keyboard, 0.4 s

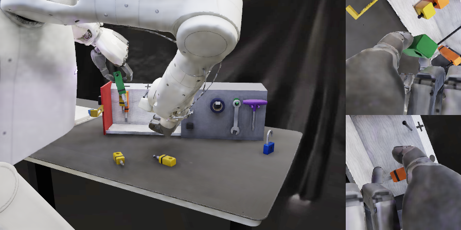R -56 295 1012, -59 5 80, -29 -95 -15, 28, tips -43 -81 196, -41 -116 195, -23 -77 97, -3 -80 91, 15 -86 82. L -175 195 1030, -1 85 53, 100 -3 7, 23, tips -41 83 196, -41 114 196, -20 77 100, 0 78 93, 19 82 85. Camera 397, 0 29 96, 100 0 0

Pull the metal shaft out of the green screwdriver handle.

R> a19 r27 w8 i13 q14 l20 x1 L> x23
